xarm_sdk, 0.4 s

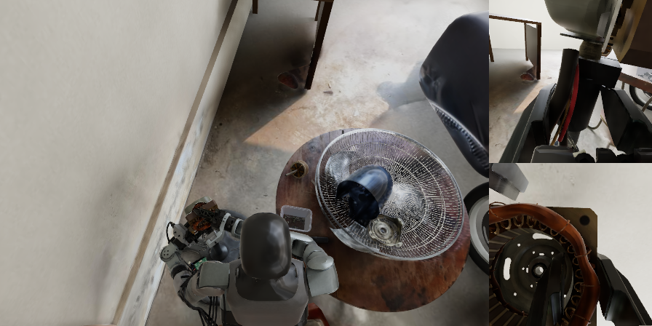R 215 221 208, 35 94 -2, 1 2 100, 23. L 231 226 67, 75 -66 5, -66 -74 12, 40. Camera -92 44 1149, 46 2 -89, 1 -100 -2
right.set_servo_cartesian([215.4, 220.9, 208.0, 91.4, -0.1, 159.3])
right.set_gripper_position(241)
left.set_servo_cartesian([231.4, 225.9, 66.8, 66.2, -82.4, 72.5])
left.set_gripper_position(417)

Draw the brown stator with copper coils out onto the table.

right.set_servo_cartesian([200.5, 211.2, 229.4, 86.1, 1.1, 159.2])
right.set_gripper_position(0)
left.set_servo_cartesian([231.7, 225.7, 66.8, 66.0, -82.4, 72.7])
left.set_gripper_position(0)
